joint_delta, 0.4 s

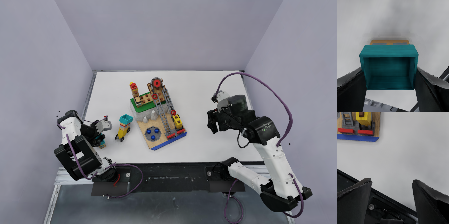R joints 26 53 76 -70 -3 -2, 175 -210 278, 61 34 -72, 49 -87 0, 56. L joints 36 78 50 -65 21 98, 178 395 64, 17 -34 -93, -89 -46 1, 63. Camera -173 14 950, 51 -2 -86, -1 -100 1

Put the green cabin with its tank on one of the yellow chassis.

R500500500500500500501 L470471595388502467487
